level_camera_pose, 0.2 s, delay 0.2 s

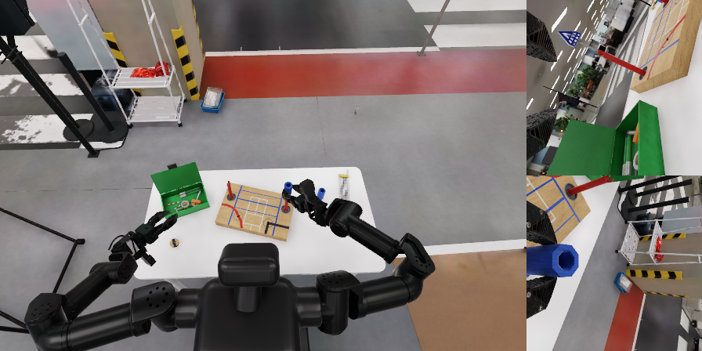R 107 1080 630, -44 50 74, 86 -1 51, 36. L -406 1101 525, 54 25 81, -81 41 42, 57. Camera 1327, 0 84 55, 100 1 0
R527770408456550574586499551036 L399775381554525581419541542057

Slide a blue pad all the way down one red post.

R527773407456551574586499551000 L399775381554525581419541542058
